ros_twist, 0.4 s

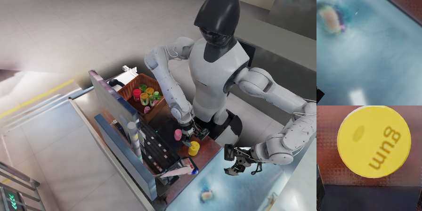R 324 152 106, 0 50 -87, 100 -1 0, 79. L 369 372 252, 33 -47 -82, -82 -58 0, 91. Camera 838 386 1092, -44 -46 -77, -72 69 -1

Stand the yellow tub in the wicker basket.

right_twist: {linear: {x: 0.002, y: 0.032, z: -0.051}, angular: {x: 0.01, y: -0.01, z: 0.01}}
right_gripper: {position: 0.098}
left_twist: {linear: {x: 0.000, y: 0.000, z: 0.000}, angular: {x: 0.00, y: 0.00, z: 0.00}}
left_gripper: {position: 0.092}
